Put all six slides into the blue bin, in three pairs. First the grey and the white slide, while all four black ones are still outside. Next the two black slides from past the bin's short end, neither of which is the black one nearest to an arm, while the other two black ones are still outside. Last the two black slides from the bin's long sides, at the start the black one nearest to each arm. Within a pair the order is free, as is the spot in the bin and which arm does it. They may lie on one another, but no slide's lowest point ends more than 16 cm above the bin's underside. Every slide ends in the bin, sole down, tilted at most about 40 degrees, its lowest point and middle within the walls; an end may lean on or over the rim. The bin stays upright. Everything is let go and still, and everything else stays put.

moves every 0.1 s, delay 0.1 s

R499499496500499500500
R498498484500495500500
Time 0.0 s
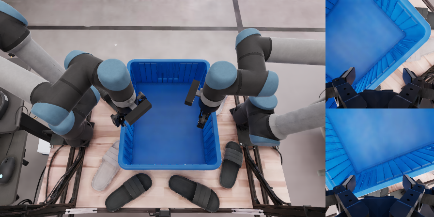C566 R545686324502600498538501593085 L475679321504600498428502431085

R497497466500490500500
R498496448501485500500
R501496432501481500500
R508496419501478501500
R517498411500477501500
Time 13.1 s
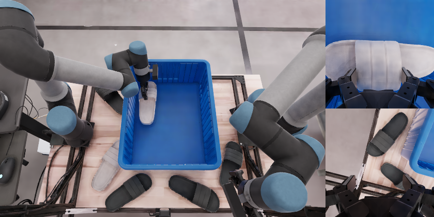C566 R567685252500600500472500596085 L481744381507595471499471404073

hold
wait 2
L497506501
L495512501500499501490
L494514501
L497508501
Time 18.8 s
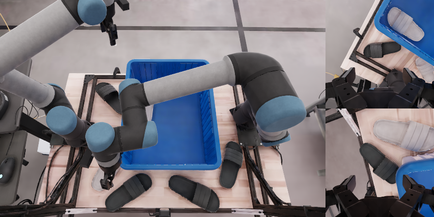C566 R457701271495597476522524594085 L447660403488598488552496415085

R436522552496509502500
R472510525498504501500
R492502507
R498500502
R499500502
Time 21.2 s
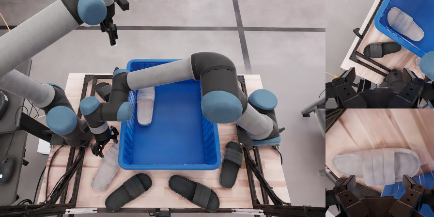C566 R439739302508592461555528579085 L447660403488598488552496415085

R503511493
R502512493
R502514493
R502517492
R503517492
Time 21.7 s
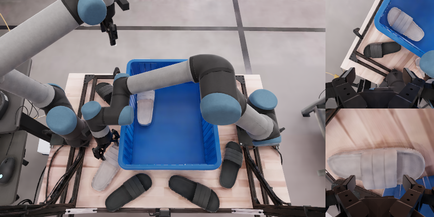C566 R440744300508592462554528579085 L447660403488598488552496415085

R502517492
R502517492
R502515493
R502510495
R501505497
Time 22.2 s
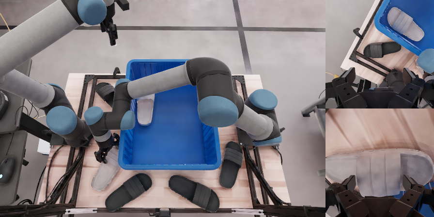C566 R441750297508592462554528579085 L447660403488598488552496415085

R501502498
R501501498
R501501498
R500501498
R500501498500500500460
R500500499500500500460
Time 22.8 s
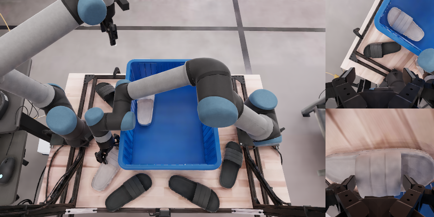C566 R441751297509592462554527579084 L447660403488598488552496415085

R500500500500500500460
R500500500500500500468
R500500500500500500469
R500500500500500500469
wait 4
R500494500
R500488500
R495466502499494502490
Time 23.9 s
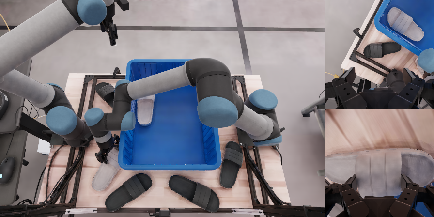C566 R441751296509592462555527579073 L447660403488598488552496415085

R488447504499489505490
R483433507499483508490
R482433510499481509490
R486432512498480510490
R490431513498481510490
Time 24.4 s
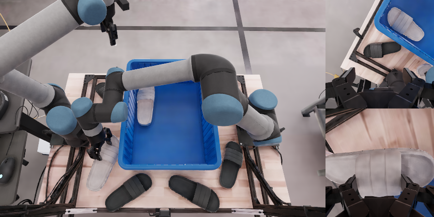C566 R436728298509592462534533588073 L447660403488598488552496415085

R499431513498485510490
R505430513499487509490
R515432513499491508490
R521434513499494507490
R530439512498499506490
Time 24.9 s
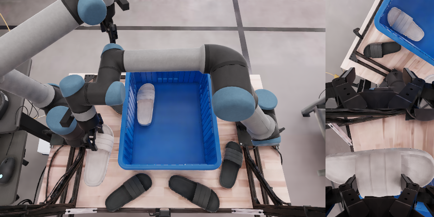C566 R438699303506592462509538592073 L447660403488598488552496415085

R536442511498502504490
R543447510499505503490
R546450509499508502490
R550454508499511501490
R552456507498513500490
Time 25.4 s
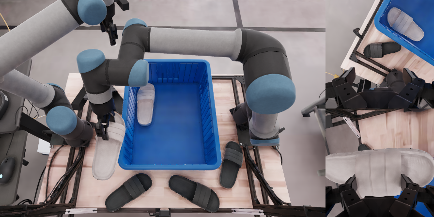C566 R456676307499591460513540591073 L447660403488598488552496415085

R534472505499508500490
R514487504499503500490
R500498502
R500498502
R500498502
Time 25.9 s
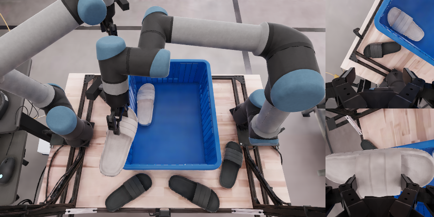C566 R467667308496591458521542589073 L447660403488598488552496415085

R500498502
R500498501
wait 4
R501504506501500500490
R503518524503500499490
R508537548505499499490
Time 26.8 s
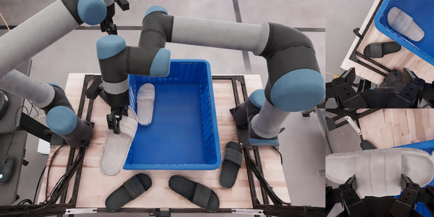C566 R467668310496591459521541589073 L447660403488598488552496415085

R517557572506498498490
R529571588507497496490
R544581598507497494490
R560587599506496493490
R576589593505495492490
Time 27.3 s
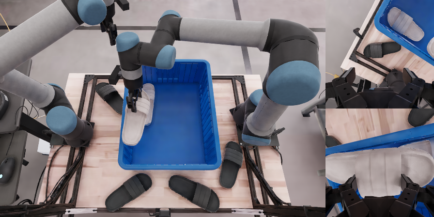C566 R479697345503595468520531593073 L447660403488598488552496415085

R588586581503493491490
R596579566501493491490
R597571549499493492490
R591559532498494492490
R579548518497495493490
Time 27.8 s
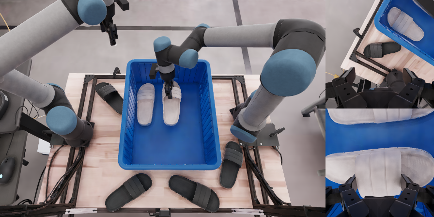C566 R520733377518594472514526596073 L447660403488598488552496415085

R561534509497496495490
R538521503498498497490
R517509501
R504503500
hold
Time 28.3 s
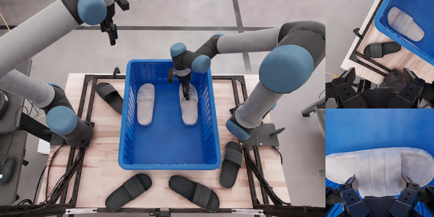C566 R540745381525592470512528595073 L447660403488598488552496415085

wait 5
R501507499
R501513498
R501514498
R501507499
R501502499
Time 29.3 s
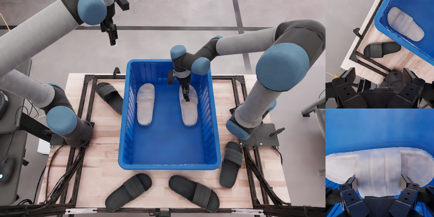C566 R541749381525592470512528595073 L447660403488598488552496415085

R501500499500499500514
R500500500500499500512
R500500500500500500512
R500500500500500500507
hold
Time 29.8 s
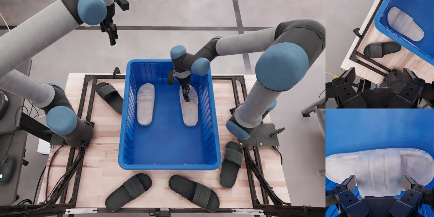C566 R541749381526592470511528595085 L447660403488598488552496415085

hold
hold
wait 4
R498485502
R497470504
R497462486501492501500
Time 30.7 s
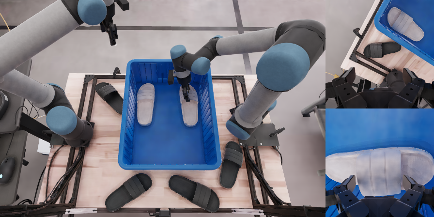C566 R541746381526592470511528595085 L447660403488598488552496415085

R499465467502484501500
R499466451503479502500
R499466450503479503500
R498465449503479505500
R498465449503479505500
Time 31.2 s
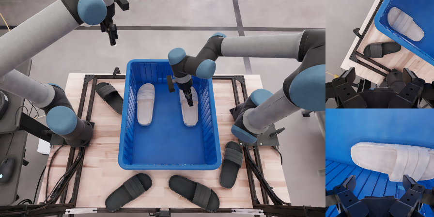C566 R540730364529594480486525596085 L447660403488598488552496415085

R497464448503480506500
R497465448504481507500
R496464448504482509500
R496465448504483510500
R495464448504484511500
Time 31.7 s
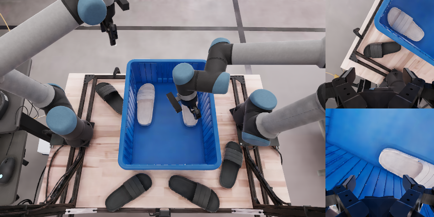C566 R539714341522597494455516588085 L447660403488598488552496415085

R495464448504484512500
R494464448504484513500
R494464448503485513500
R493464448503486514500
R493464448503487515500
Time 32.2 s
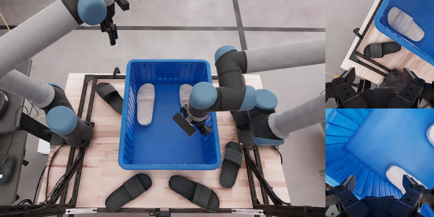C566 R536698317503600503433500574085 L447660403488598488552496415085

R492465447504487517500
R492464448503488518500
R492465449503488518500
R492466450502489518500
R495479468502493511500
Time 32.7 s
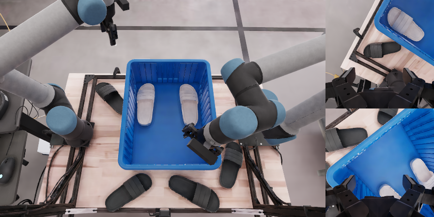C566 R533682293475597506422476559085 L447660403488598488552496415085

R497491486500498505500
hold
hold
hold
hold
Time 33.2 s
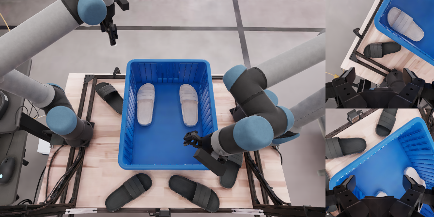C566 R532678287468595505422470555085 L447660403488598488552496415085

R499513491501499499500
R500546466502497497500
R508590435504494495500
R527625416506492495500
R525588444505494497500
R538587452506494498500
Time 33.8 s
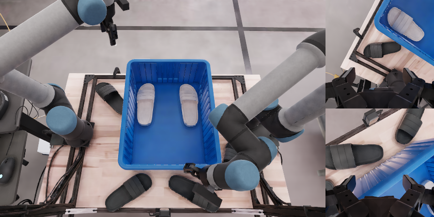C566 R537709265472596508417472548085 L447660403488598488552496415085

R544583461505495498500
R548586462505494498500
R525539486502497499500
R507510497
hold
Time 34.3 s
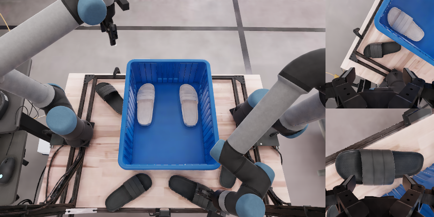C566 R551738251473596512413471541085 L447660403488598488552496415085

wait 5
L505501498500502500500
L518505492499505499500
L538510481497510499500
L557516468496515499500
L572521452494520499500
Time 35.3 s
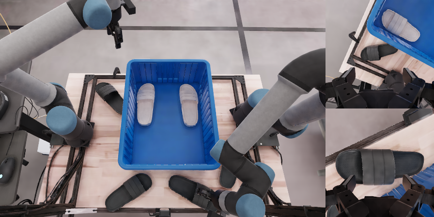C566 R551738251473596512413471540085 L456662399488598487545494411085

L581526435493523498500
L585530416492526499500
L582533397491529500500
L574535380491531501500
L560537367490531501500
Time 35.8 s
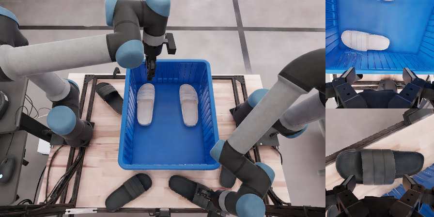C566 R551738251474596512413471540085 L492675363483597481507482402085

L544539357490531502500
L525539354491531503500
L507538355492530504500
L490536363493528505500
L478533376493525505500
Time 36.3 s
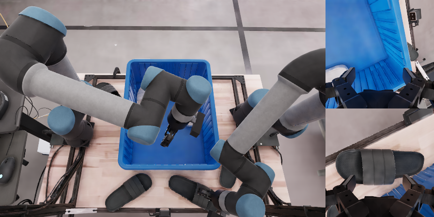C566 R552738251474596512413471540085 L507692298469593479462468413085

L470529393494522505500
L469524414495518504500
L472519437497514503500
L481512462499508502500
L491506484500503501500
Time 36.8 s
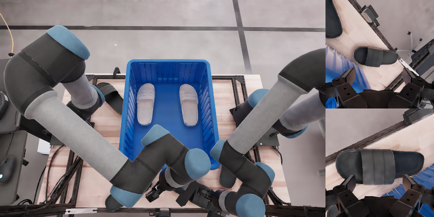C566 R552738251474596512413471540085 L495703256458589483440459431085

L498502496
hold
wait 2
L484541498509506503500
L450612503526517507500
L454601504524515506500
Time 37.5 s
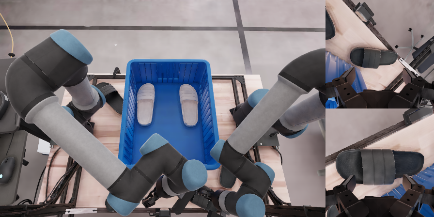C566 R552738251474596512413471540085 L490713254454589492437462432085

L456584512522514505500
L482533507509506502500
L486525505507505501500
hold
hold
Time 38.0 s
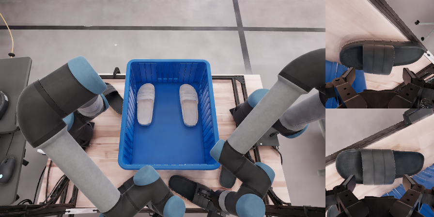C566 R552738251474596512413471540085 L476741256450584521429474435085

hold
hold
R499505501501501500500 L498503504500499500500
R498510501 L495507508
R498509501 L494507508499498500500
R497510500 L494508505
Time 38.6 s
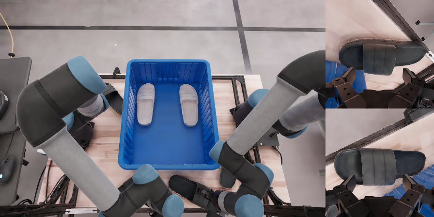C566 R551740251474596513414471541085 L475742258450584521429474434085

R495512501 L494510503
R494515502 L493513503
R494515503 L492514503
R494515503 L491514503
R494516502 L491514504
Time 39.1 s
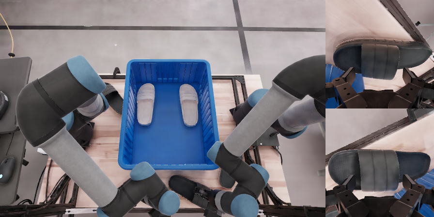C566 R550746252474596513414470541085 L472747259451585519430474434085

R495513502 L492513503
R497508501 L495509502
R498502501 L497504500
L498501500
L498501500
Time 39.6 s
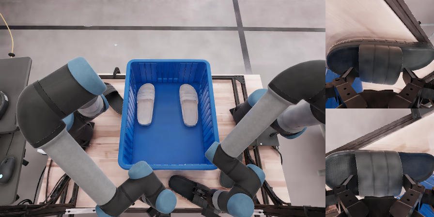C566 R549751253474596513414470541085 L470751260451585519430474434085

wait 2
R498500500499501500460 L500501500501500500460
R499500500500500500460 L500501500501500500460
R499500500500500500460 L500500500500500500460
R500500500500500500469 L500500500500500500474
R500500500500500500470 L500500500500500500474
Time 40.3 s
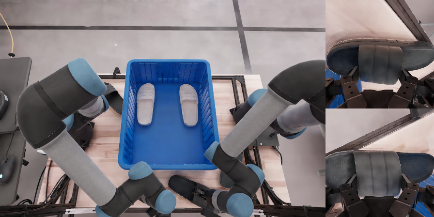C566 R548751253474596513414471541073 L470751260450584520430474434068

R500500500500500500470 L501500500500500500475
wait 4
R500494500 L501494500
R500488500 L501488500
R499466498500498499490 L504466497497501501490
R497448495500496499490 L507448493495502501490
R495435490500493498490 L511435489491502503490
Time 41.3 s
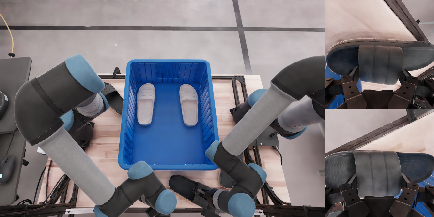C566 R548744252475596513413471540072 L470744260449584519429473435067

R494436487500492497490 L513436489490501503490
R495436486501493497490 L514436490490498504490
R496435488502495498490 L513436492492496503490
R501435492504501500490 L512435494495493504490
R506434495505507501490 L511435496496492504490
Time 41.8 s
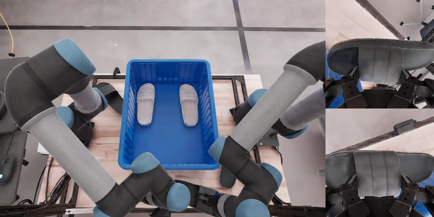C566 R547715248478597513408474531072 L475716256444583508432460438067

R511442500506514503490 L509434499497490504490
R513449504505517505490 L508434500498490503490
R509470503503512504490 L505457501499493501490
R504485501501505502490 L503480501499497500490
R500497499 L501497501
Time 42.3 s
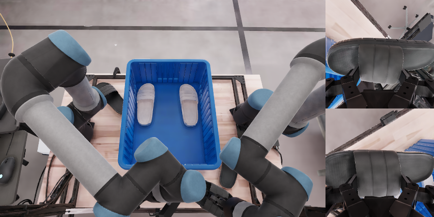C566 R550695248477594525417468545072 L478692255440580498443455431067

R500498499 L502497501
R500498499 L501497501
R500498499 L501497501
R500498499 L501498501
hold
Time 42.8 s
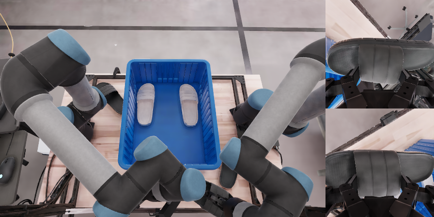C566 R550694248477594525416468545072 L478691255440580497443455432067

hold
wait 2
L504499510501497499490
L514499539503488496490
L523499578506476492490
L524500613509466489490
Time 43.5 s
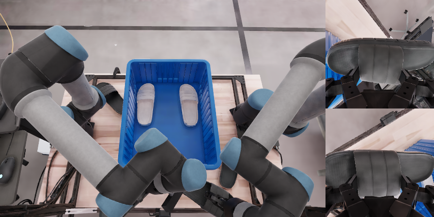C566 R550694248477594525416468545072 L481691263443582494448458426067

L515502632511460488490
L501505635512457488490
L488508623512459489490
L481509599510465492490
L483507563507477495490
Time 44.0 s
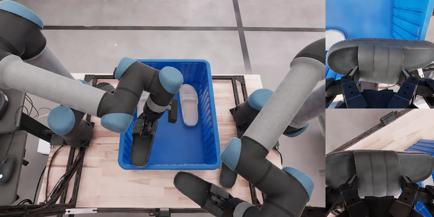C566 R550694248477594525416468545072 L483692320467592480498478402067

L491504528503490498490
L497503506
L500502500
L500502500
hold
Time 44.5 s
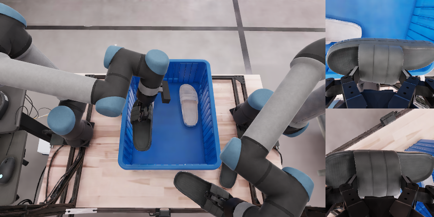C566 R550694248477594525416468545072 L480693331473594480511482402067

L500502500
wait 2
L504515497500500502490
L511550490501501506490
L515592482502502511490
L508617478502503514490
L496612481502503514490
L490580487501502510490
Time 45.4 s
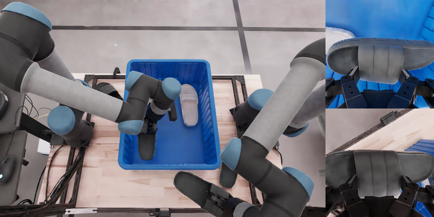C566 R550694248477594525416468545072 L484726325460590483511486402067

L493537494501501505490
L498509497
L499500499
hold
hold
